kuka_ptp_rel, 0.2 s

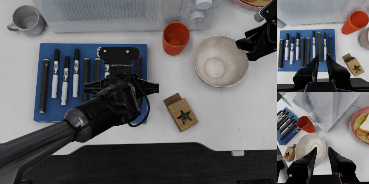R joints -17 106 -67 45 55 -82, 388 -286 116, 27 52 -81, 66 -72 -24, 35. L joints -58 107 -70 28 48 -71, 282 26 120, 42 2 -91, -2 -100 -3, 21. Camera 84 -9 856, 23 0 -97, -2 -100 0

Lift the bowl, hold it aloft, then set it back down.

R: PTP_REL {A1 -0.06, A2 0.17, A3 -0.19, A4 -0.03, A5 0.03, A6 -0.01}
R: GRIP(33.8)
L: PTP_REL {A1 -0.09, A2 0.00, A3 0.11, A4 0.04, A5 -0.02, A6 -0.16}
L: GRIP(20.7)
